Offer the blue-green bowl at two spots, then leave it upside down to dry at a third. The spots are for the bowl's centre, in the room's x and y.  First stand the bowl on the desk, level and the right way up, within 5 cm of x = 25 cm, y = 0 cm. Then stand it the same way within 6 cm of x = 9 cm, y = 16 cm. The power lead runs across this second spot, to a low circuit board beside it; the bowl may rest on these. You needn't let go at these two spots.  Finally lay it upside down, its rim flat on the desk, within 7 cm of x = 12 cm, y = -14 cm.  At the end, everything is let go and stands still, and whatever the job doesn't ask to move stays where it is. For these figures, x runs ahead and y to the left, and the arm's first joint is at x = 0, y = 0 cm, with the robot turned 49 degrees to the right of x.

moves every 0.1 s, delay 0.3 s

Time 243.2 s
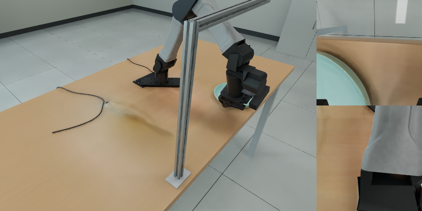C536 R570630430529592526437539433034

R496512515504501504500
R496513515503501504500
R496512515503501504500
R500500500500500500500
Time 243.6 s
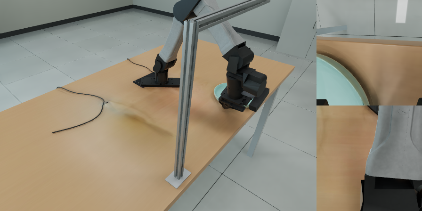C536 R570633430529592526437539433034

hold
R500499500
R501500502
R503500503500499500488
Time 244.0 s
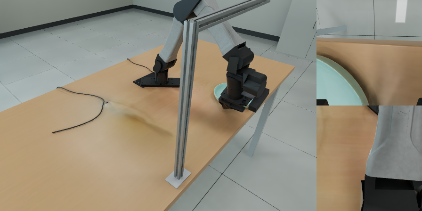C536 R571633430529592526436539434034

R504500505500499500488
R504500504500500500473
R502500503500500500481
R501499504500500501491
R500501503
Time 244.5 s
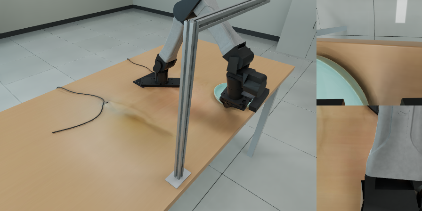C536 R571633430529592526436539434013

R500501502
R499501502
R499494501
R498487500
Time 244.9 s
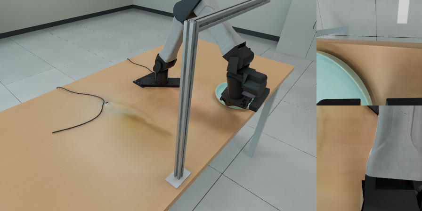C536 R571632431530592527437540434002

R498474499
R500463498
R504467496498500497498
R505475495496500495498
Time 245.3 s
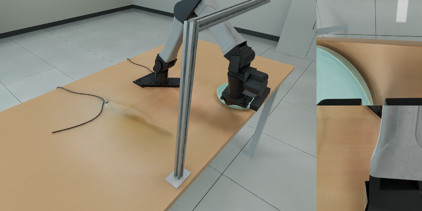C536 R571632432528592527436539434001

R504483497497500496498
R502486500498500497498
R501486500499500497498
R502486500499500497498
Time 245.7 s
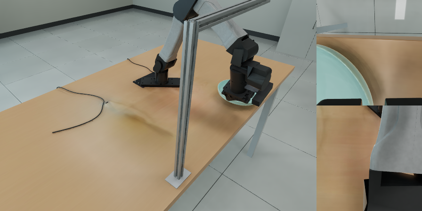C536 R571626431526593527435538434001

R503488499498500497498
R503491498499500497498
R501495500
hold
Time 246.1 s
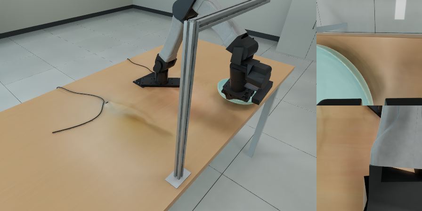C536 R571624431527593527435538434001

hold
R501500502
hold
hold
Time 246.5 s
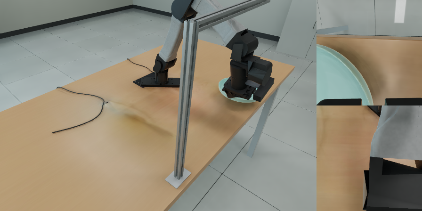C536 R571623431528593525436538433001

hold
hold
hold
hold
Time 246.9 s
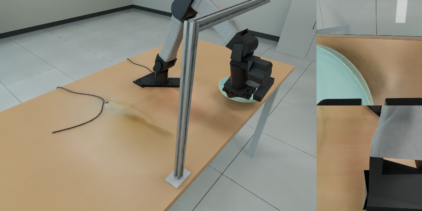C536 R572623431529592526436539433001

R500497502497498502498
R500493505495495505498
R500486507490491508498
R501481507485488510498
R500478505481486511498
R499478503479485512498
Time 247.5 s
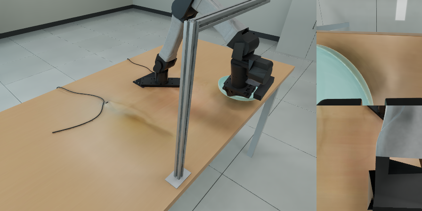C536 R572621433525593527437537431001

R497478501478485512498
R496479499477486512498
R496478499476486511498
R496477498476486511498
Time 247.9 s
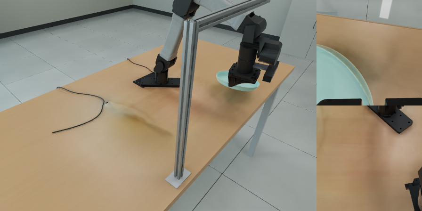C536 R573614439512598517447521418001

R496476498475485510498
R497476498475486508498
R497476498474486507498
R497476498474486506498
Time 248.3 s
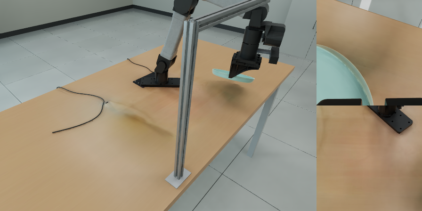C536 R572607444500600500461500408001

R498477497473486506498
R498476497473486505498
R497477498473486504498
R497478498473487503498
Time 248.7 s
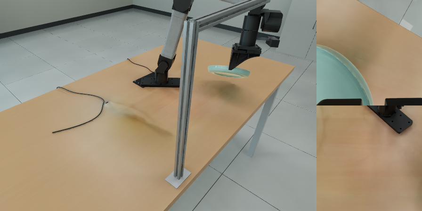C536 R572600448496598479478478405001

R494480498473487503498
R492484499473487504498
R492486499473487503498
R494486499472487501498
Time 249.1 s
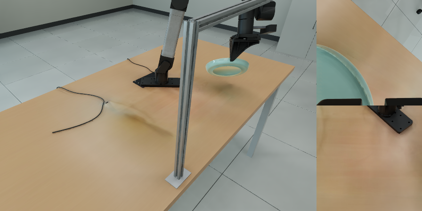C536 R573593452501590457495457410001

R496486499472488499498
R496486499472488498498
R496487500472488497498
R496487500472487496498
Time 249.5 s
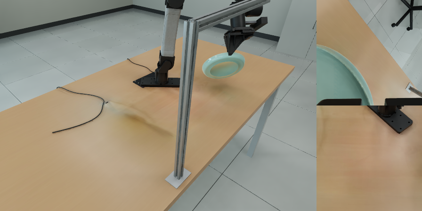C536 R571589455509579439510439422001

R497487501473487494498
R497487501473487494498
R496488501472487493498
R496490502472487493498
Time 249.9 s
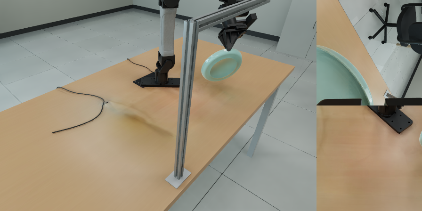C536 R570587459524564426517423439001

R495491502472487493498
R495492503472487492498
R493494502474489493498
R492495500474491496498
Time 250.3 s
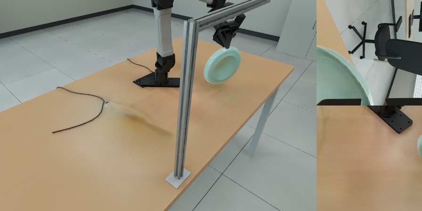C536 R570586462542545421516411458001

R492498498477494498498
R490499497478496501498
R489498495481498504498
R490499495483500506498
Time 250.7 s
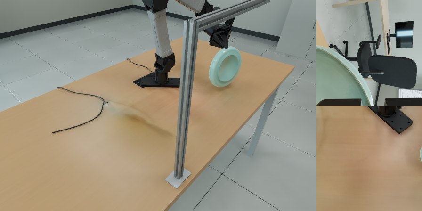C536 R571588466558526423506404473001

R491501495486501505498
R492505496488502504498
R491507495489502504498
R492506495491502503498
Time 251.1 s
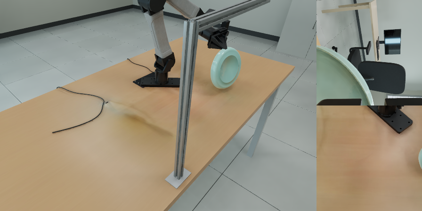C536 R571588466563517424505402482001

R492504496491502503498
R492502496492502503498
R492501496492503503498
R492501496493503502498
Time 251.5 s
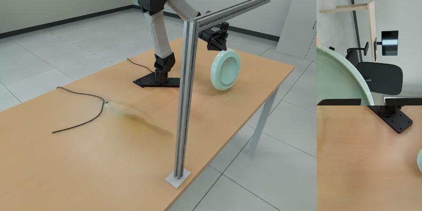C536 R570590466564515424505401485001

R492501496493503502498
R494502497495502501498
R496502498496502501498
R498501499
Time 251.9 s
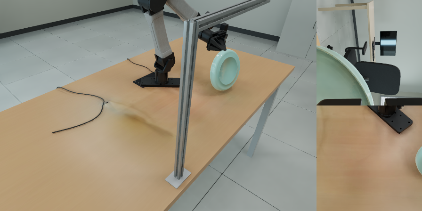C536 R570590466563513424507401488001

hold
hold
hold
hold
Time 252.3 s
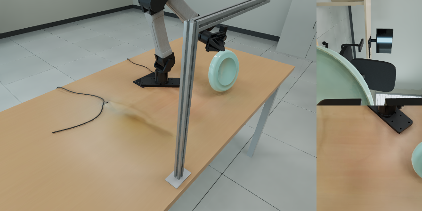C536 R568590465561511422507401492001

hold
hold
hold
R501503500
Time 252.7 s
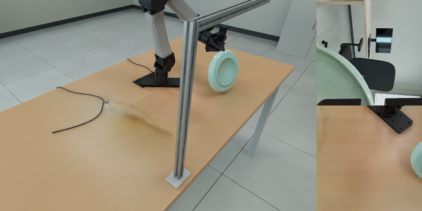C536 R568590465561510422508401493001

R501505500
R501506500
R500507500
R500507500
R500508500
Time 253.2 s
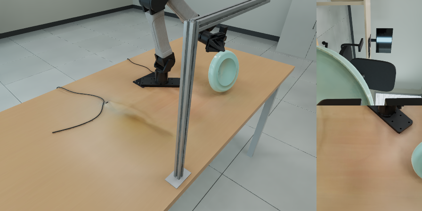C536 R568591465561510422507401492001

R500508500
R500507500
R500509500
R501510500
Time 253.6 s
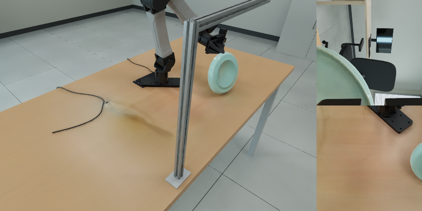C536 R568593465561510422508401493001

R500500500500500500498
R500500500500500500498
hold
hold
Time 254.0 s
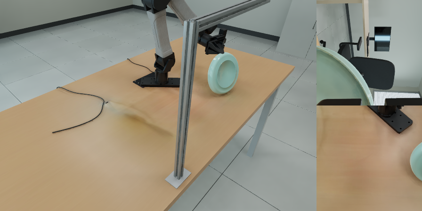C536 R568593465560508421505400494001

hold
R501502500
R501503501
R501504500501500500514
R500505500500500500510
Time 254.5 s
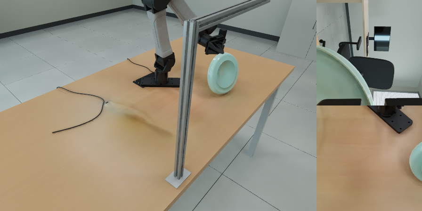C536 R568593465560508421506400495001

R501505500501499501512
R500505500
R499504500
R499505501502499502500
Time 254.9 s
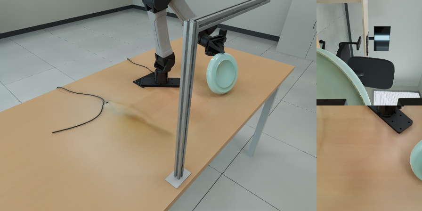C536 R568593465560507420505400494014

R499505503503499502500
R502503506507500498500
R505502509511500494505
R506504510514500492505
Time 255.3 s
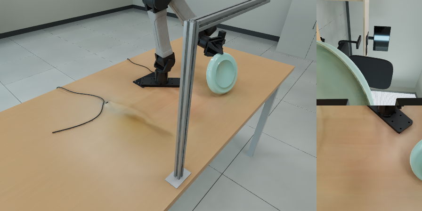C536 R566594464560508420511401498013

R504507511516500494505
R502508512517500497500
R500511515519501498507
R498513516521502500505
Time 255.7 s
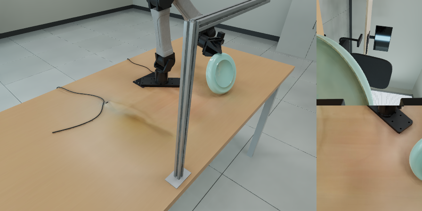C536 R565594465559511420516401499018

R496518518524502502508
R495521519526503505506
R492525520526503509511
R490527521527503512508
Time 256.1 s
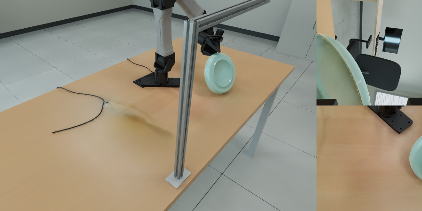C536 R563595468559521422520403489025

R488531523527502513512
R487533524526501514508
R487535524525501513513
R488537524523501512508
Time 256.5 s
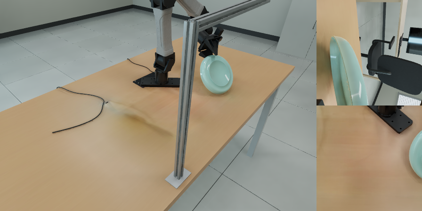C536 R561602473554542427529409469040

R489537520520501511512
R488536515515500511507
R488531510511500510505
R490527507507499509505
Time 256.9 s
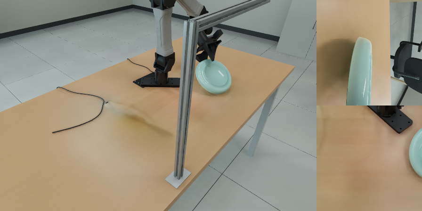C536 R558612479547562437538421451056

R493523505505499507505
R494520504504499506500
R495517504503499505500
R495513503503499505500
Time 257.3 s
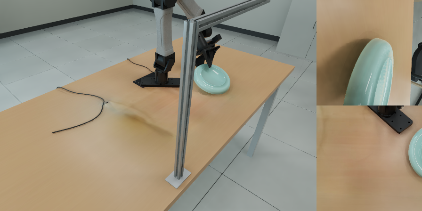C536 R556620482543571444541429443065

R496512503502499504500
R496512503502499504500
R496513503502499504500
R496513503502499503500
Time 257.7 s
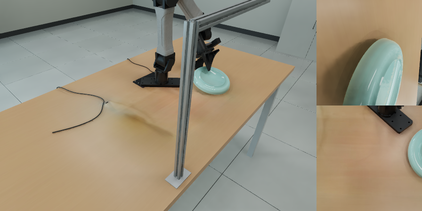C536 R555624482542572445543431441066

R497510503502499503500
R497507502502499503500
R497505502502499503500
R497505502502499503500
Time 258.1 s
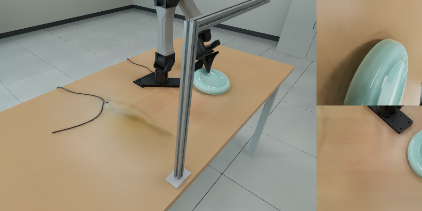C536 R555627483541573445543432441066

R497504502502499503500
R497504501502499503500
R498503501
R499502501
hold
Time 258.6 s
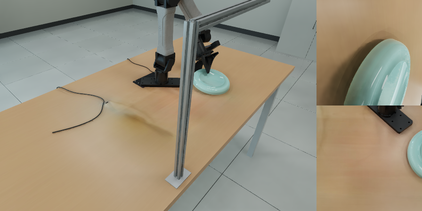C536 R554627483540574446544432441066

hold
hold
hold
R498500503
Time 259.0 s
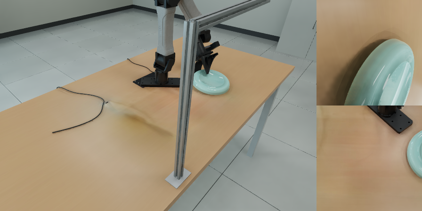C536 R554628483539575447546434441066

R495500507
R491500512
R489500515
R489500519501503498500
R491499523503504496500
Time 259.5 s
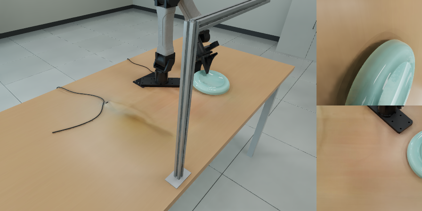C536 R553628484540575448548434442066

R493496525504504495500
R493494524504505495500
R494480521504505496500
R496469519504505496500
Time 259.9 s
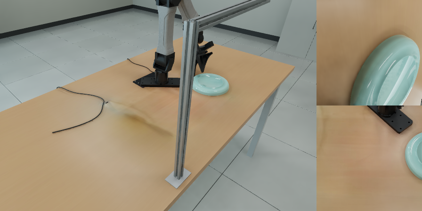C536 R548628488539574446550433445067

R500455516506504495500
R504446514508503494500
R506460513508503494500
R506480512508502494500
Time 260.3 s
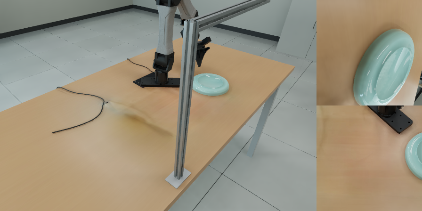C536 R544621491537573443550432447066

R503493507504502496500
R501495505503502497500
R501495505503502497500
R502495505503502497500
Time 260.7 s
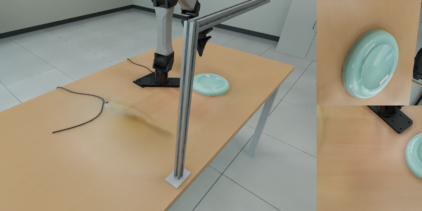C536 R545611494539574445548433443067

R502495505503501497500
R502496504503501498500
R501497502
hold
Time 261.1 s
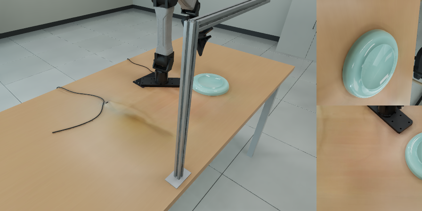C536 R545610494539574446547433442067

hold
hold
hold
hold
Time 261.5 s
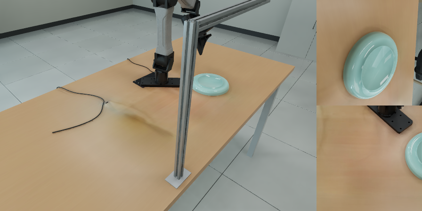C536 R545609495540575447545433441067

hold
hold
hold
hold
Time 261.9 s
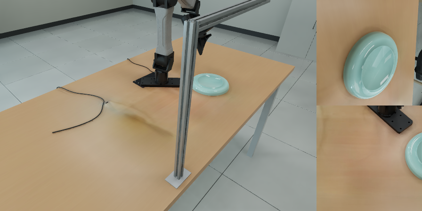C536 R545609495540575447545434440067

hold
hold
hold
hold
